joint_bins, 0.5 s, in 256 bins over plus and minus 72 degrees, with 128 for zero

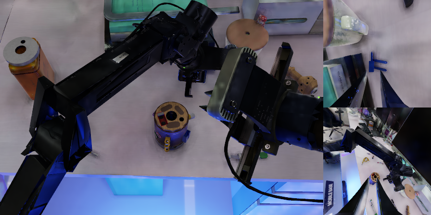R joints 44 59 71 -40 -14 -28, 212 -61 315, 48 74 -48, 88 -37 31, 17. L joints -37 147 135 -47 -2 62, 468 -82 42, 37 -32 -87, -90 12 -42, 24. Camera 6 3 682, 48 1 -88, 0 -100 -1

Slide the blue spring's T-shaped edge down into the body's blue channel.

128 128 128 128 128 128 47 128 129 122 141 127 136 74
